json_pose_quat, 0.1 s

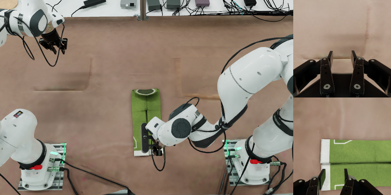R 40 -26 96, 12 27 -96, 99 2 13, 42. L 514 453 211, -1 0 -100, -3 -100 0, 42. Camera -233 20 1125, 45 -2 -89, -3 -100 1
{"right": {"position": [0.040, -0.026, 0.096], "rotation": [0.051, -0.685, -0.714, -0.137], "gripper": 0.042}, "left": {"position": [0.514, 0.453, 0.211], "rotation": [0.002, 1.000, -0.016, -0.003], "gripper": 0.042}}

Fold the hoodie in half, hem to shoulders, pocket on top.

{"right": {"position": [0.021, -0.013, 0.081], "rotation": [0.095, -0.692, -0.706, -0.117], "gripper": 0.043}}
